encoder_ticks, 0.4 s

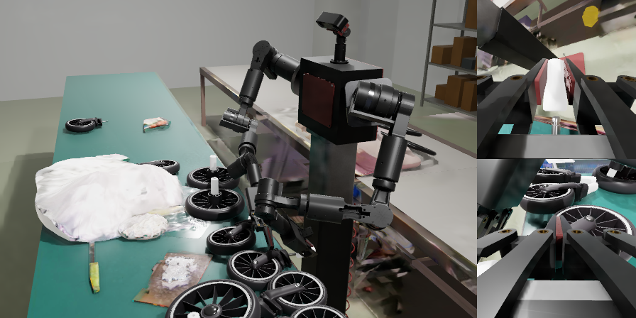R joints -46 110 55 -50 57 25 -44, 351 359 85, 15 87 -47, 99 -17 1, 0. L joints 69 77 -87 -82 -74 117 151, 199 346 28, -64 -38 -67, 0 87 -50, 21. Camera 942 1674 897, -32 -88 -34, -94 34 0
1521,3301,2677,1484,2694,2335,1545,0,2836,2921,1063,1115,1203,3375,3761,21

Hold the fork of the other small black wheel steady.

1544,3302,2638,1531,2768,2297,1517,0,2842,2916,1060,1109,1203,3374,3767,14
